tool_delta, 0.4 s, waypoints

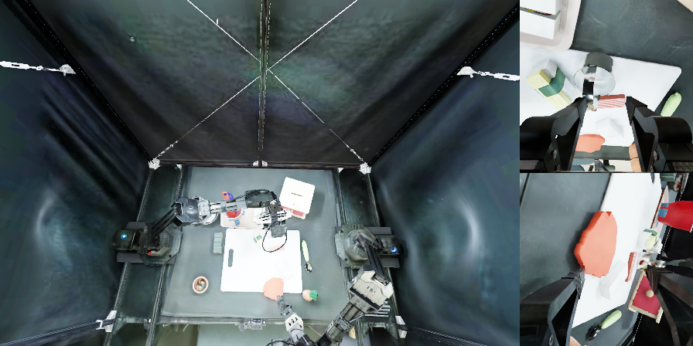R 105 1062 -66, -47 55 69, -32 -83 45, 62. L 84 1033 232, 11 94 -33, 98 -5 18, 41. Camera 1127, 1 90 44, 100 -2 0

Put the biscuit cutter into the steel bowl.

R500500500500500500501 L503492514504501499459
